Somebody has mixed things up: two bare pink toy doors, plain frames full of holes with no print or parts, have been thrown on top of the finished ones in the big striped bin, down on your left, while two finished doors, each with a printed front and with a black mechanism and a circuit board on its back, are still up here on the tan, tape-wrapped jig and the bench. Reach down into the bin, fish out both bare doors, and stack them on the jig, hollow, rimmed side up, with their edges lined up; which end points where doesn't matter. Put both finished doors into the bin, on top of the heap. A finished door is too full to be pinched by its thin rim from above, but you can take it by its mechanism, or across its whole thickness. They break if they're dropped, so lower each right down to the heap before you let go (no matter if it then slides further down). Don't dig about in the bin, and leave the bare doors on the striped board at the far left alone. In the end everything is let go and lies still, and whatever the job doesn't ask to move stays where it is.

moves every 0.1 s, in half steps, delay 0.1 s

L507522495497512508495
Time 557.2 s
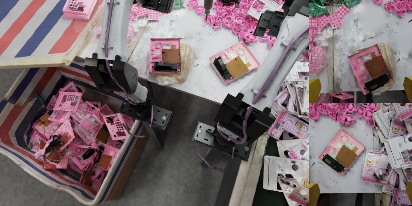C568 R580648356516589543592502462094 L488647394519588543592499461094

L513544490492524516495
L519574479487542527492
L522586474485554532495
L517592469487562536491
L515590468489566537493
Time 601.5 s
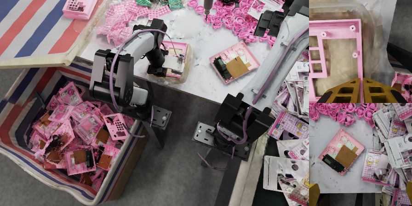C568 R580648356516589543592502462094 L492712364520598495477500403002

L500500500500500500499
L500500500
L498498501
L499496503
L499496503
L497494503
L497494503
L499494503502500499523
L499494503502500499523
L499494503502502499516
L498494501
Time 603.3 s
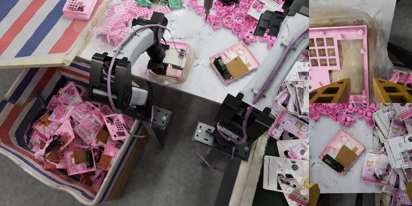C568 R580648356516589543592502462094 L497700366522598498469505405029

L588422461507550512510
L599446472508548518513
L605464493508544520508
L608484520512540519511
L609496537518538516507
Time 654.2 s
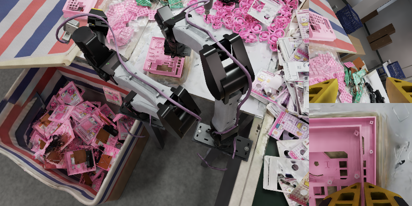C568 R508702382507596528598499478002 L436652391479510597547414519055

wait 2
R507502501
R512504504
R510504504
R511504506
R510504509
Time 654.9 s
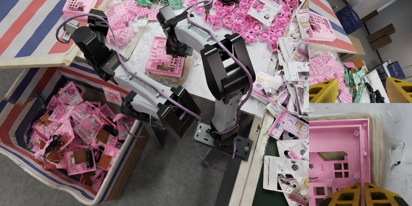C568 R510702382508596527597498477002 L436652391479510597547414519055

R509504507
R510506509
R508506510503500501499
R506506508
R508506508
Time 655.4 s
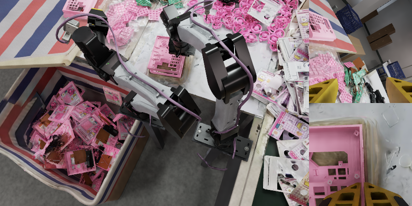C568 R513703383509596528597498476002 L436652391479510597547414519055

R508504510
R506504508
R502506506
R497510503
R496512502
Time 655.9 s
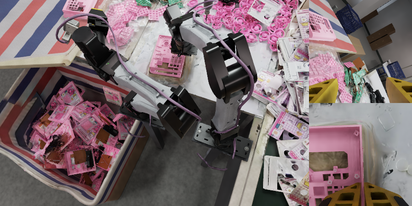C568 R514704384509596528597498476002 L436652391479510597547414519055

R494514502
R494514502
R494516502
R495518504
R495518504
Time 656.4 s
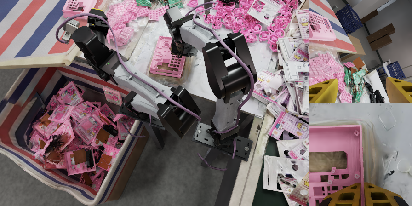C568 R514706384509595529597498476002 L436652391479510597547414519055

R494520502
R494522502
R496524502
R496524502
R496526502
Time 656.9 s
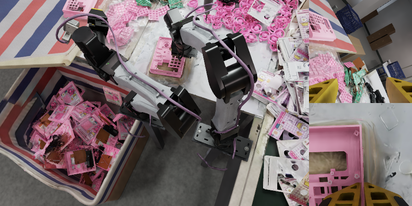C568 R514707384508595530597499476002 L436652391479510597547414519055

R496528502
R496528502
R496530502
R496532502
R496534502
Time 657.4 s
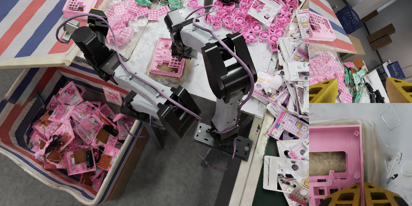C568 R514709384508595531597500477002 L436652391479510597547414519055

R496532502493500499499
R500500500500500500499
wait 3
R498498501
R496492502497500499499
R494492502
R493492505496500500499
R490494508
R489496509496500502499
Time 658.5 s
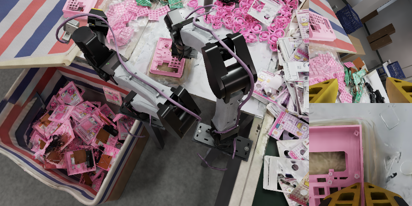C568 R514707384508595530597499477002 L436652391479510597547414519055

R490506506
R491514504
R491520504494500500499
R491524504494500500499
R491526504
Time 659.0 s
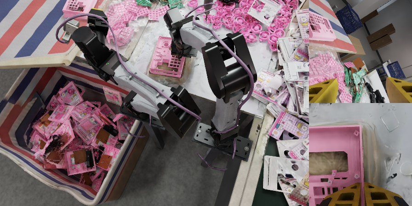C568 R514708385508595530597499477002 L436652391479510597547414519055

R491524504
R491524504
R491528504
R492532501
R493534499
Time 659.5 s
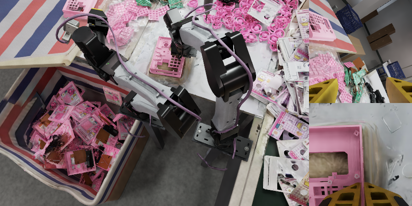C568 R514709386508595530597499477002 L436652391479510597547414519055

R492530497
R494528496
R494528496
R494528496
R494528496494500500499
R494528496494500500499
R494528496494500500499
R500500500500500500499
hold
R500500500
R499498498
R499496498
R499494498
R499492498
R499490498
R501488497
R501488497
R498486494
R494484490
R495484489
R498484490
R498484490
R498484490
R499484492
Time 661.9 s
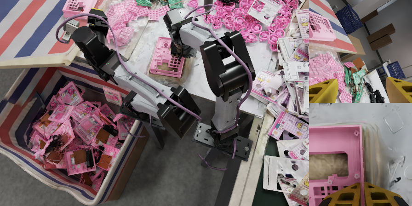C568 R514709386508595530597499476002 L436652391479510597547414519055

R500484494
R498486496
R498488501
R496488502
R496488502
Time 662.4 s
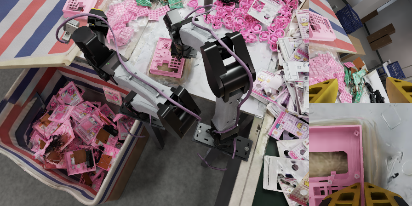C568 R514709384508595529597499476002 L436652391479510597547414519055

R496488502
R497488503
R497488503
R497488503
R496488506
R496488506
R496488506
R496488506
R496488506
R496488506
R497490508
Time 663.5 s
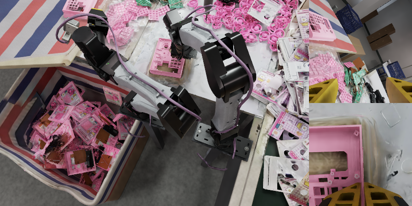C568 R514708384509596528597498476002 L436652391479510597547414519055

R497492508
R499494507
R499496507
R499496507
R499500507
R499502507
R498504505
R498508505
R498510505
R498512505
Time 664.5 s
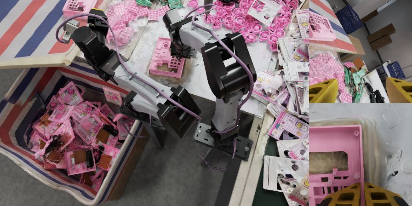C568 R513707384508595530597499476002 L436652391479510597547414519055

R500516504
R501518502
R501522502
R502524499
R502526499
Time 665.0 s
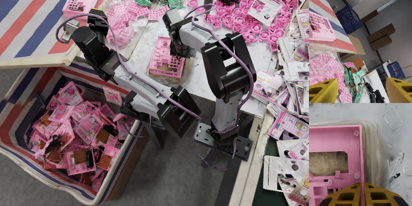C568 R513707385507595531597500476002 L436652391479510597547414519055

R503528497
R503528497
R503526497
R502522499
R501522497
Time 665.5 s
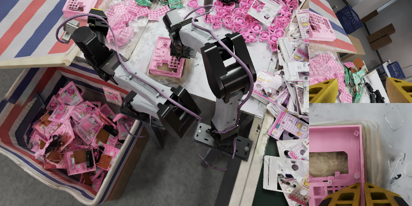C568 R513708385507595531597500476002 L436652391479510597547414519055

R503522497
R503522497
R503522497
R503522497
R503522497
R503520497
R502518499
R502516499
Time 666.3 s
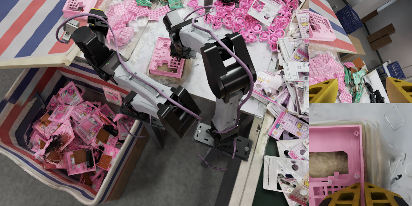C568 R513709385507595532597500476002 L436652391479510597547414519055

R500500500500500500499
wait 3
R500500500500500500518
R500500500500500500518
R500502500500500500513
hold
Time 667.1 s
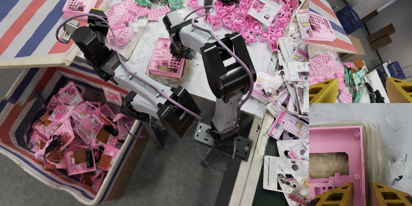C568 R513709385507594532597501476018 L436652391479510597547414519055

hold
hold
R501474487
R499444477
R507412449499500498507
R515382431504500498507
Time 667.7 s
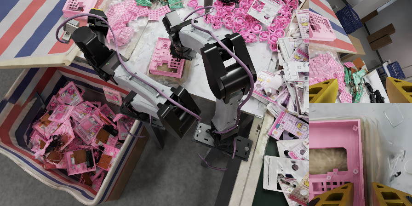C568 R513706382508595530597499477022 L436652391479510597547414519055

R539378417508500499512
R561392407505502496509
R589412411500502494517
R607428419492502492513
R614432440489502494518
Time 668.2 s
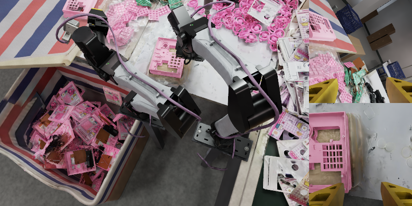C568 R523684368507592538597502475045 L436652391479510597547414519055

R607432451488498498512
R580432463488490503515
R559432469491486504510
R535444468493484505505
R520456470493484505500
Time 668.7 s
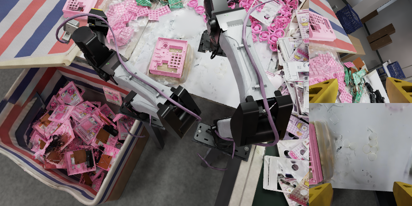C568 R542672364511594533596499471066 L436652391479510597547414519055

R507472475495486504500
R499478483498490505500
R495482489500492506500
R496482491502494506500
R496480495504496505500
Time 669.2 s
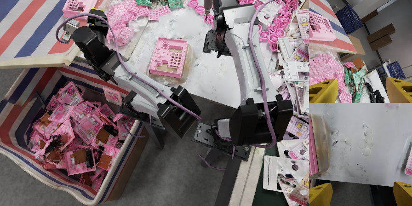C568 R543671361509595530597498475066 L436652391479510597547414519055

R496480495504496505500
R496480495504496505500
R496480495504496505500
R497480497504496505500
R497480497504496505500
R497482497504498505500
R498488496
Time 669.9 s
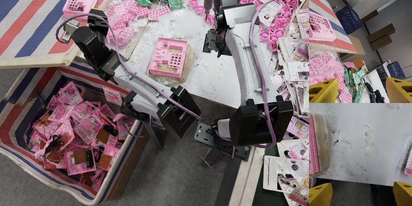C568 R543670361508595530597499476066 L436652391479510597547414519055

R498488496
R499488498
R499488498
R499488498
R499488498
R499488498
R499488498
R497492499
hold
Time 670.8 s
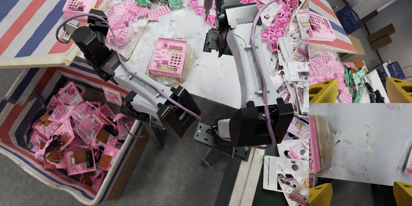C568 R543669361507595532597501476066 L436652391479510597547414519055

hold
hold
hold
hold
hold
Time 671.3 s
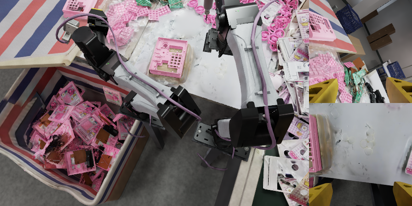C568 R543669360507595531597501476066 L436652391479510597547414519055

hold
hold
hold
hold
hold
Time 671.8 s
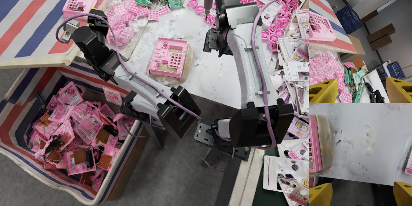C568 R543669360507595532597501476066 L436652391479510597547414519055

hold
hold
hold
hold
hold
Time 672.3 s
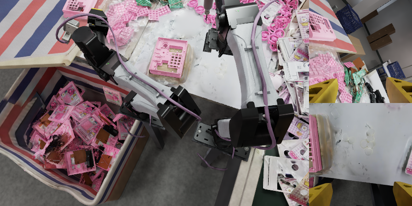C568 R543669360507595532597501476066 L436652391479510597547414519055

done
